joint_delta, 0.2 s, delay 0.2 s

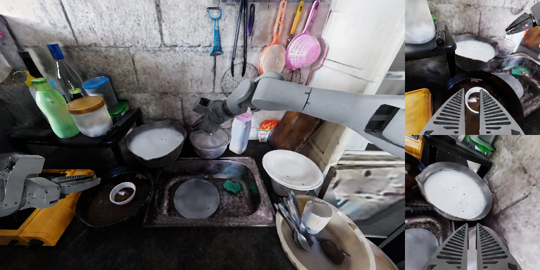R joints 28 -40 -81 -101 39 -44 20, 676 60 213, 50 53 -68, 86 -23 46, 17. L joints 101 42 -57 -129 -46 46 -40, 418 400 177, 72 -38 -59, -42 -91 7, 31. Base. Camera 50 26 625, 81 -1 -58, -1 -100 0

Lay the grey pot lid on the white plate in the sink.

R366466640474677452278501 L500500500500500500500503 B500500500
